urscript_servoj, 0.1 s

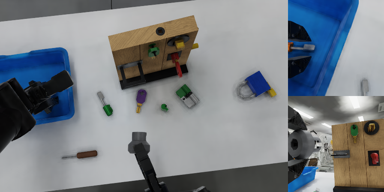R joints 13 -7 59 -79 -106 -40 42, 309 46 200, 95 29 5, 3 6 -100, 60. L joints -69 30 -127 -49 56 14 -14, 526 310 36, 30 -7 -95, -88 -40 -25, 31. Camera 233 38 1178, 22 -2 -98, -11 -99 0
servoj([0.2266, -0.1291, 1.0282, -1.3733, -1.8505, -0.7008, 0.7386]) # right
rq_move(107) # right
servoj([-1.2119, 0.5260, -2.2155, -0.8587, 0.9826, 0.2409, -0.2437]) # left
rq_move(178) # left

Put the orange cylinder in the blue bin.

rq_move(210) # right
servoj([-1.2187, 0.5340, -2.2158, -0.8727, 0.9818, 0.2444, -0.2394]) # left
rq_move(175) # left
